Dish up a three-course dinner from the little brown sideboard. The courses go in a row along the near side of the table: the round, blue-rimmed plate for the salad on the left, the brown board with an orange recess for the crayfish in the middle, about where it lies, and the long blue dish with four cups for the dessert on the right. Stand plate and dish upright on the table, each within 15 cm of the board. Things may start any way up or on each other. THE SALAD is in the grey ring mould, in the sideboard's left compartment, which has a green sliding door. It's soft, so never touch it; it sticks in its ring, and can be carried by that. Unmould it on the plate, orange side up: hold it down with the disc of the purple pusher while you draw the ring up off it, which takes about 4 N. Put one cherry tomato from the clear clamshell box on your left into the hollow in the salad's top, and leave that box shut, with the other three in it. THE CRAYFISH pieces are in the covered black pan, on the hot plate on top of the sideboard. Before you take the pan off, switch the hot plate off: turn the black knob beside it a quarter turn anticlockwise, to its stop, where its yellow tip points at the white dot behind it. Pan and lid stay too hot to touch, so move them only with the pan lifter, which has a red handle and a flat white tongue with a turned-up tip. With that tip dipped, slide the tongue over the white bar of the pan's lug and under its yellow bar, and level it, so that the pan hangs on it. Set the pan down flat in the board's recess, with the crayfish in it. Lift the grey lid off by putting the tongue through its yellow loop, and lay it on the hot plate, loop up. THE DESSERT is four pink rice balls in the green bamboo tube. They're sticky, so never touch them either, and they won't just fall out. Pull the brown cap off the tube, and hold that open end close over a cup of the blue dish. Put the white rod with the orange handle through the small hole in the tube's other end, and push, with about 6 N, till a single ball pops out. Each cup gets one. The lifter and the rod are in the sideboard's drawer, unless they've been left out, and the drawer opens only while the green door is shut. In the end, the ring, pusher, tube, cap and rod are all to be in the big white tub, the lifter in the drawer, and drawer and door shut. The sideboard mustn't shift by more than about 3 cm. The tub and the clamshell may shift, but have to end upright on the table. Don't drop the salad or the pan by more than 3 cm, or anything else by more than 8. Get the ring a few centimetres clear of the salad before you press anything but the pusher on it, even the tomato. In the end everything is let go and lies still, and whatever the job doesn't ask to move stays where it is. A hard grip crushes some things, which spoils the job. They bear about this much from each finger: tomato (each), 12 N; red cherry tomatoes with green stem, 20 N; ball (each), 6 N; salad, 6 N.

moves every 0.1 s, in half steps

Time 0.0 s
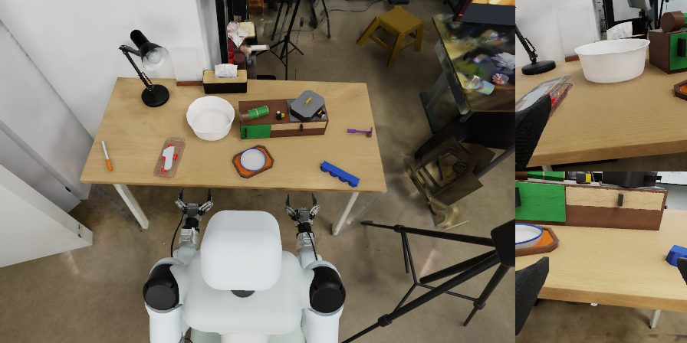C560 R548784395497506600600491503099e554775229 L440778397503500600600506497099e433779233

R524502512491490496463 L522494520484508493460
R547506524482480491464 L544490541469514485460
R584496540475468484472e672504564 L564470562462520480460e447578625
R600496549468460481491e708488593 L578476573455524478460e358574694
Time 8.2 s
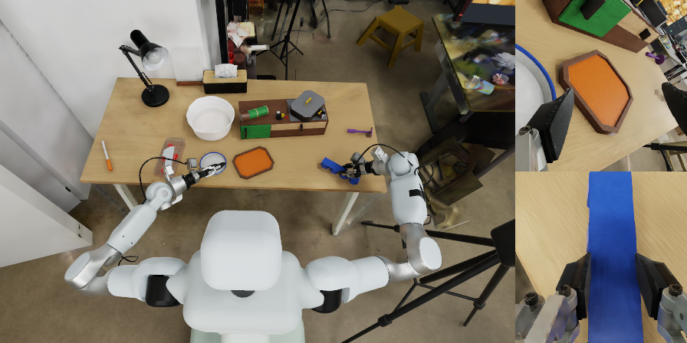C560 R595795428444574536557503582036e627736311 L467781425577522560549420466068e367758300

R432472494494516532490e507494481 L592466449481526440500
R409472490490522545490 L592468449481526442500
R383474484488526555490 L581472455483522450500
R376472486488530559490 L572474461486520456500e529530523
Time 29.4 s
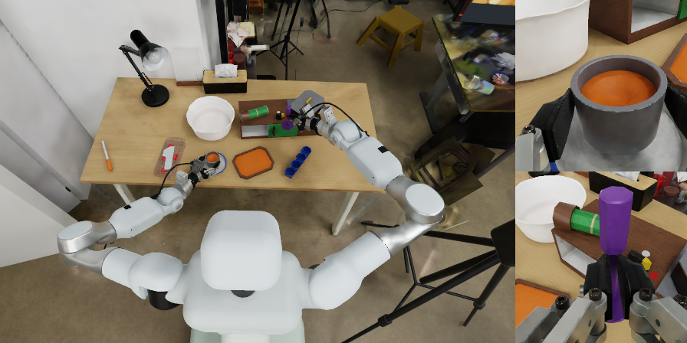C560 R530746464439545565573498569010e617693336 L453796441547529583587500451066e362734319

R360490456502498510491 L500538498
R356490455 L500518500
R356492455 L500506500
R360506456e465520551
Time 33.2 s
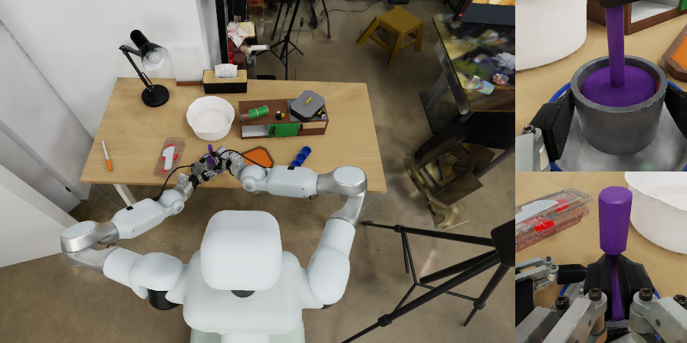C560 R450782441437543565572500569010e581721369 L453799441547529583587500451066e362736320

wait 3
L500492500
L500484500
L500478500
L500470502
L501464504
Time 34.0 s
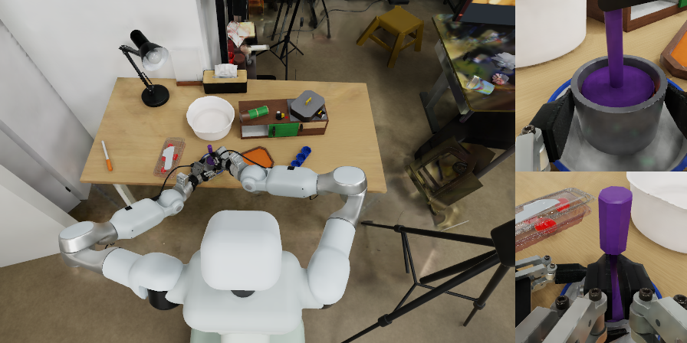C560 R450782440437543565572500570010e581721369 L452799440547531583587499451066e362735319

L503458506
R503500504 L505454507
R505502505 L506450509506502497490
R505502505 L506448509506502497490
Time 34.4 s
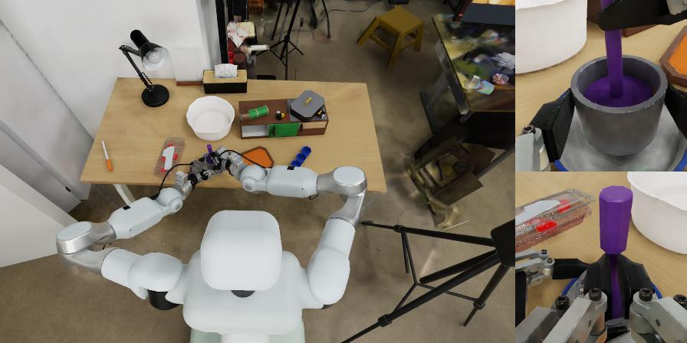C560 R450782441437542565572500570010e581721369 L452796440547532582587499451066e361733319

R503502504 L504450509506502497490
L503460508
L503470508
L503476506
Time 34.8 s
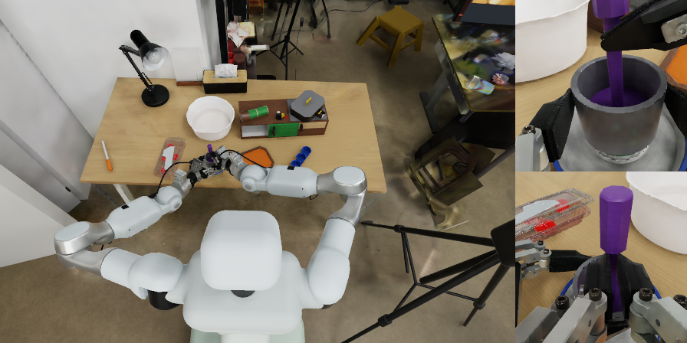C560 R450782441437543565572500570010e581721369 L452793441548531582587499450066e361733318

L503476506
L503476506
L503476506
L501480506
L501490504
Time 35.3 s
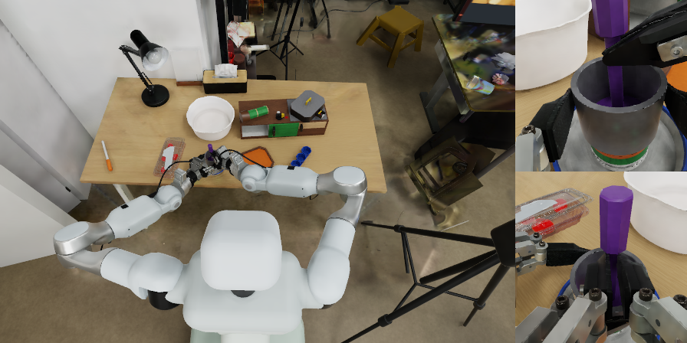C560 R450782441437543565572500569010e581721369 L453791441548529583587499450066e360732318

R497500496 L500496502
R497500496
R497500496
R497500496
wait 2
R497486496
R498474498
R498444500
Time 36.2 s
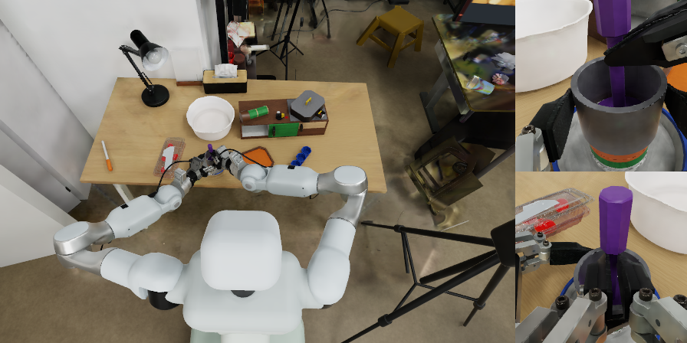C560 R451780441438544565572500569010e581720368 L453790441548529583586499450066e360732318

R498422502
R496402503 L498504500
R496402503e515478495 L498504500
R507412503e521486490
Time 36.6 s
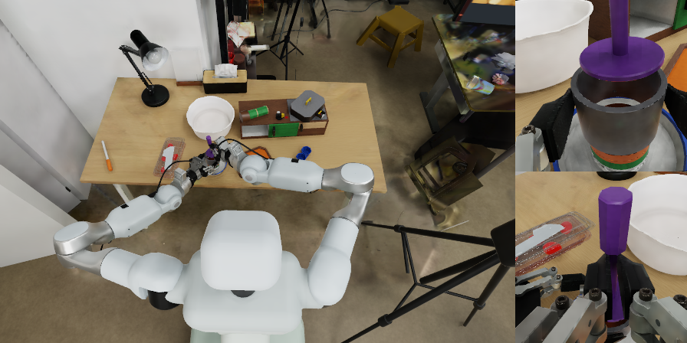C560 R451764441438544565572500569010e585714367 L453790442548529583587499450066e360732318

R517426503
R552452507 L500484498
R579462508 L500466498
R599474511 L499434508498498502490
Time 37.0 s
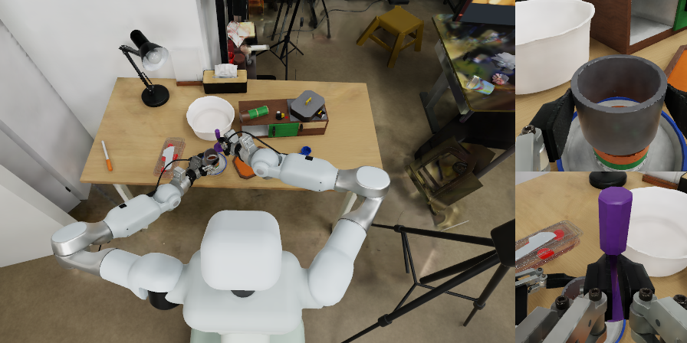C560 R463756442437543565572500569010e594711362 L452787441547531583587499451066e360731317

R601474508e579506443 L499420516496498503490
R583480507e562512450 L499422537496500503490
R564482507 L497440551494500503490
R528488499 L491456587491498506490
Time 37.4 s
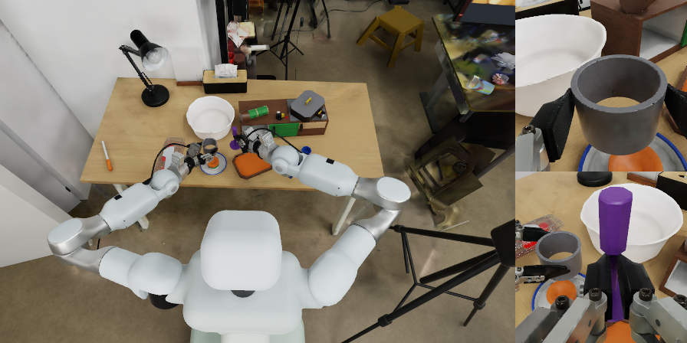C560 R479753443438543565572500569010e606712353 L451776449546537581587499451066e361728321

R510490500 L490460614491496506490
R494492499 L484462637489494506490e551524590
R496492501 L479468644487494508490e562518598
R496492501 L476476651489494506490
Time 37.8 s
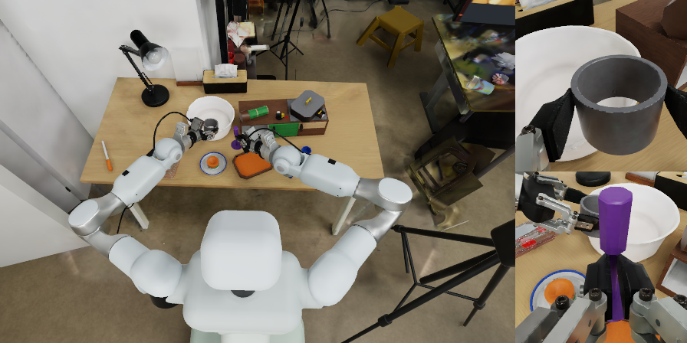C560 R479753443437543565572500569010e607712352 L451771474542547577588499452066e372731339

R498492500 L472486651487492508490
R498494500 L473502643487492508490
R498496500 L475510633487492508490
L472528605489492506490
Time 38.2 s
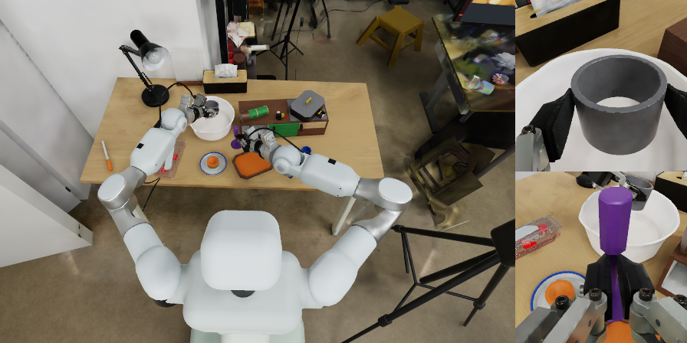C560 R479752443437543565572500569010e607711352 L449772500538556573589499455066e390728359

L474536584493494505490
L477566551495496505490
L483584529
L490598510
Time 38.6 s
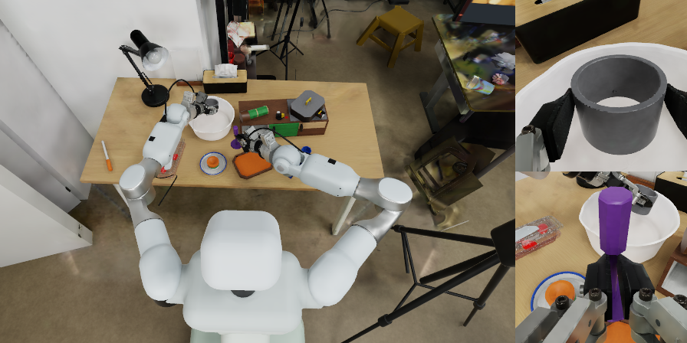C560 R479752443437543565572500569010e607711352 L447784510536559573590499456066e403729367

L494602503
L498576500
L498554498
L496526501500498500517
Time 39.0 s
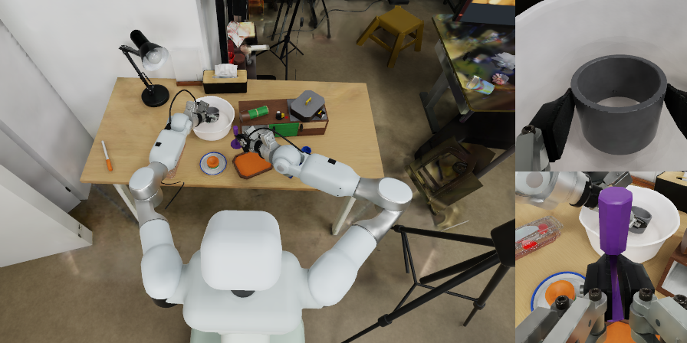C560 R479752443437543565572500569010e607711352 L446797510535559573590499457067e407734368

L500510500500500500517
L502502500500500500514
hold
hold
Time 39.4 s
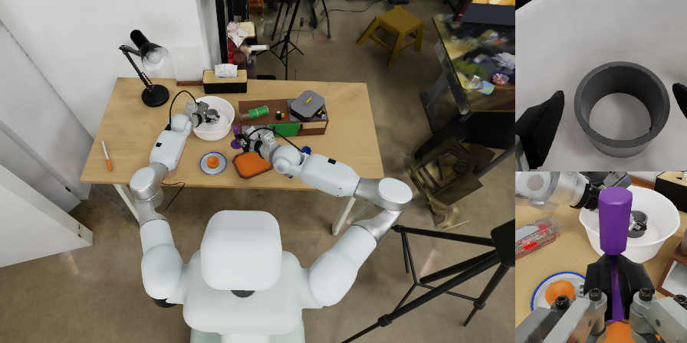C560 R479752443437543565572500569010e607711352 L446798510534559573591500458082e408734368

L504502499
L504502499
L504502499
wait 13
R487506529 L497466494
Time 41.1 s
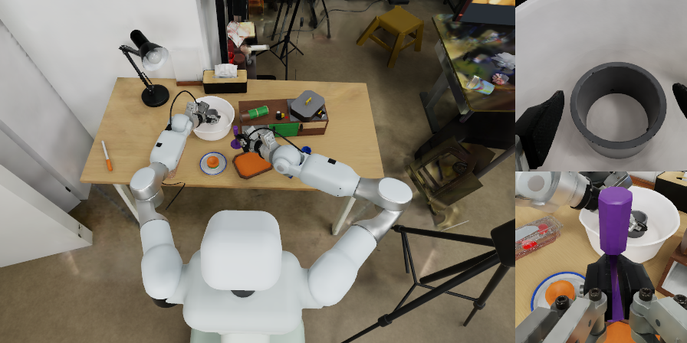C560 R478752444437543565572500570010e605712353 L447798510534560572590499457082e406734367

R475514555498502498491 L494434489
R462524592495506497491 L488392478502504500492
R453532614495508495491 L488376466504510497492
R450534627495510495491 L479384439504518497484
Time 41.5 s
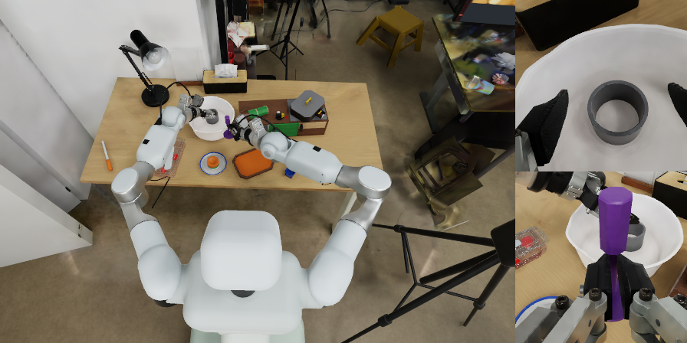C560 R468756462439545566574500568010e590712364 L443780503538559571589499454074e394727362

R454536630495510495491e388526557 L471402416504526497484
R458534626495510497491e387528549 L457424396507530503484
R461532621496512499491 L453440385509530506484
R471532601497510496491 L453460374514528512484
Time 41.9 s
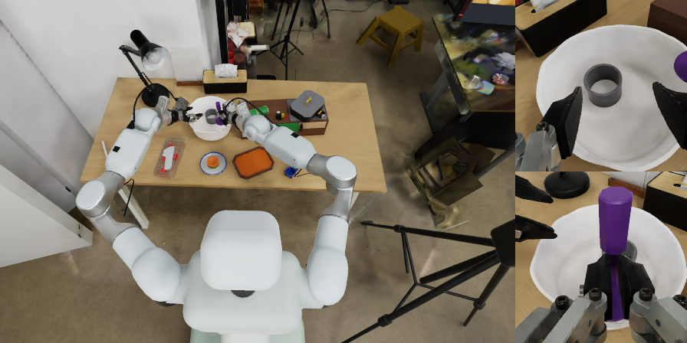C560 R457761484444548567577500564010e568716373 L432765483550557566578503438052e374720345

R480536581497508496491 L455474372517526517484
R495558554497506496491 L456496368519524527484
R502576532 L458504367522520535484
R507592515 L459520365522520543484
